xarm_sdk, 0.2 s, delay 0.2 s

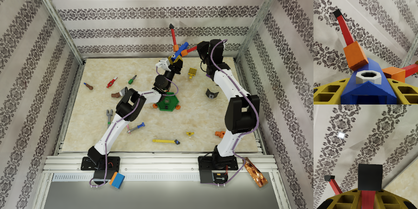R 553 -234 300, 95 15 -28, -19 -45 -87, 12. L 540 -106 233, 81 -39 44, -57 -68 45, 38. Camera -173 -11 966, 49 2 -87, 0 -100 -2
right.set_servo_cartesian([553.0, -234.2, 300.3, -107.9, -23.8, -73.9])
right.set_gripper_position(110)
left.set_servo_cartesian([540.0, -105.5, 232.6, 46.0, -51.0, 101.1])
left.set_gripper_position(348)

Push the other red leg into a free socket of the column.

right.set_servo_cartesian([554.0, -234.2, 298.4, -108.3, -23.5, -73.2])
right.set_gripper_position(61)
left.set_servo_cartesian([539.0, -106.5, 234.2, 45.9, -51.2, 100.9])
left.set_gripper_position(0)
